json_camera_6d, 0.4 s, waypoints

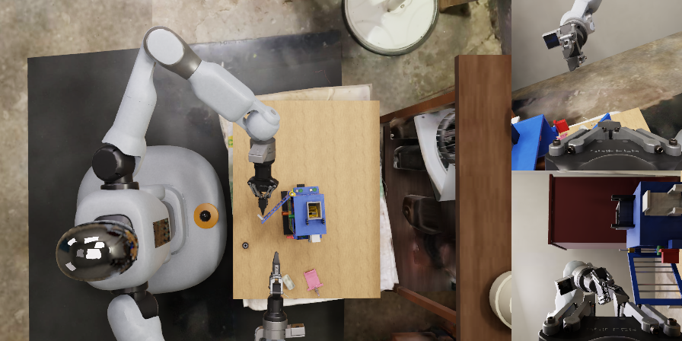R 62 258 1664, 2 -100 0, -3 0 100, 22. L 23 131 1711, 0 90 43, -97 -11 23, 0. Camera 1992, 2 -1 -100
{"right": {"position": [0.062, 0.258, 1.664], "rotation": [0.999, 0.021, 0.026, -0.026, -0.003, 1.000], "gripper": 0.022}, "left": {"position": [0.023, 0.131, 1.711], "rotation": [-0.256, 0.413, -0.874, -0.967, -0.106, 0.233], "gripper": 0.000}}

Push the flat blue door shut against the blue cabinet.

{"right": {"position": [0.063, 0.258, 1.665], "rotation": [0.999, 0.021, 0.025, -0.025, 0.002, 1.000], "gripper": 0.021}, "left": {"position": [0.020, 0.152, 1.725], "rotation": [-0.256, 0.409, -0.876, -0.967, -0.114, 0.229], "gripper": 0.000}}
